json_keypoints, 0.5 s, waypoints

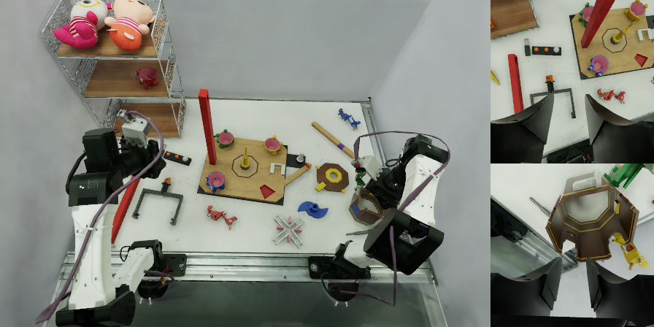R 180 -436 167, 5 7 -100, 80 -60 0, 34. L 234 273 293, 76 -31 -57, -31 -95 11, 46. Camera -160 31 953, 51 -2 -86, 1 -100 3
{"right": {"points": [173.3, -444.1, 286.3, 157.8, -419.2, 166.8, 201.2, -451.9, 166.7]}, "left": {"points": [142.6, 310.5, 361.2, 223.8, 242.3, 296.3, 243.9, 304.3, 289.3]}}

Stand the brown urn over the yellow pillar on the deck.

{"right": {"points": [127.6, -467.4, 267.0, 122.9, -416.6, 155.1, 171.3, -440.5, 155.2]}, "left": {"points": [142.3, 309.6, 360.7, 224.2, 242.2, 295.8, 243.8, 304.2, 289.1]}}
